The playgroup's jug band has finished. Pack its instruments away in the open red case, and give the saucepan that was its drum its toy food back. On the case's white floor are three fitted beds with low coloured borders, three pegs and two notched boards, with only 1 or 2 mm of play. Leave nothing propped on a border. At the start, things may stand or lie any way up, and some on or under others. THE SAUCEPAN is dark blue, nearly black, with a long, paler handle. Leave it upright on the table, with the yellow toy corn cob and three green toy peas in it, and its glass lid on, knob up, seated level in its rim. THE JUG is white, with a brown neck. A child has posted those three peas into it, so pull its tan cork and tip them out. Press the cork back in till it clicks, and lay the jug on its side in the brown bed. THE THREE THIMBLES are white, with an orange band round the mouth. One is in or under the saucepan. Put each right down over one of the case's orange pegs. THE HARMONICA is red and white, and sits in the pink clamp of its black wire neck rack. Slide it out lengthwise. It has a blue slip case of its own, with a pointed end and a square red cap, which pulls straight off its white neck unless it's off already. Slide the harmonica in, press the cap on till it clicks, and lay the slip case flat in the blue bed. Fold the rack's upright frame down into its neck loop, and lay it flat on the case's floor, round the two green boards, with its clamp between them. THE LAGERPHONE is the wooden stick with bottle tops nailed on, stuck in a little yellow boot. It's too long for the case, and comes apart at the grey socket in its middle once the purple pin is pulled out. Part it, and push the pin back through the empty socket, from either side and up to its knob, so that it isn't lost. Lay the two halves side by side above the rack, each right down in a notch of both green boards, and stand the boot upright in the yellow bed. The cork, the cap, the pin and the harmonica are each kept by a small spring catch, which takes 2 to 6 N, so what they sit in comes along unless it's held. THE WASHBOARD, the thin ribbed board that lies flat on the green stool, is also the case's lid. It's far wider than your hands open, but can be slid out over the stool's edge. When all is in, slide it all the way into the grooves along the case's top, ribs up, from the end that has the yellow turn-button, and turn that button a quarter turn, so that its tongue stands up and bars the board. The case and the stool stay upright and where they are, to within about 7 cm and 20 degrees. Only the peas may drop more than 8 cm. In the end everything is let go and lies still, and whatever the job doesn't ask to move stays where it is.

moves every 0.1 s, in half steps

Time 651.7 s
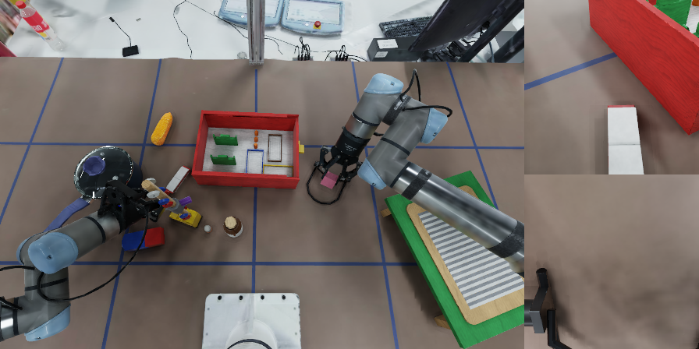C569 R558687320476586455588500453041 L425687307535571561587500450041

R492516491534500484490
R492516491532500484490
R495516493532500484490
R495516493530500485490
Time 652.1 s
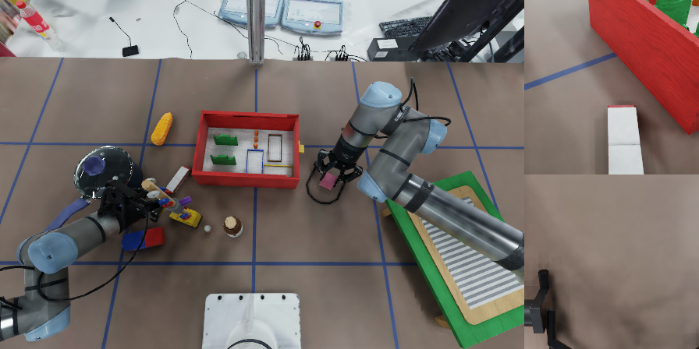C569 R558688319482592466588500453041 L425687307535571561587500450041

R495516493528500485490
R495516493526500485490
R497514494524500486490
R497514494520498488490
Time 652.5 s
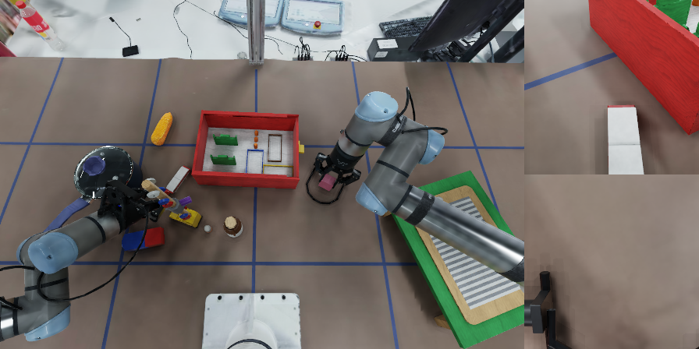C569 R557690319488597479588500453041 L425687307535571561587500450041

R497512494518498489490
R497512494517498491490
R499512494517500491490
R499512494517500491490
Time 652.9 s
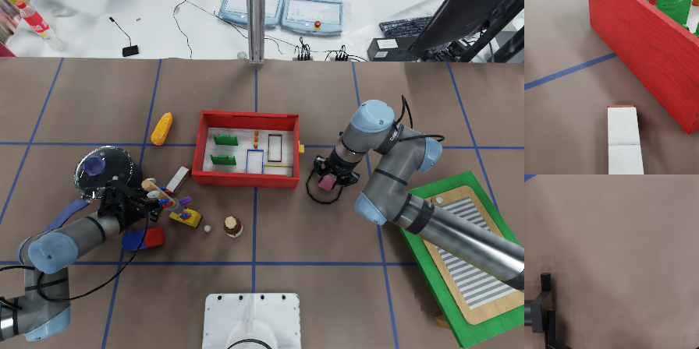C569 R557691319492599485588500453041 L425687307535571561587500450041

R499512494517500491490
R499512496515500491490
R497510496515498491490
R497510496515498491490
